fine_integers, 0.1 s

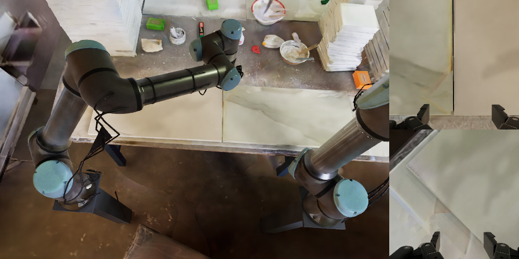R 410 -711 54, 0 1 -100, 70 71 0, 64. L 512 -80 101, -1 0 -100, 0 100 0, 88. Camera -198 11 1064, 43 2 -90, 6 -100 1
40961,-71058,5411,-11953,-28994,-87,6426,51160,-7954,10083,-12,-31365,3,8760

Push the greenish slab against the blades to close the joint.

40957,-71158,5904,-11955,-28997,-85,8746,51143,-7955,10083,-12,-31366,2,8754
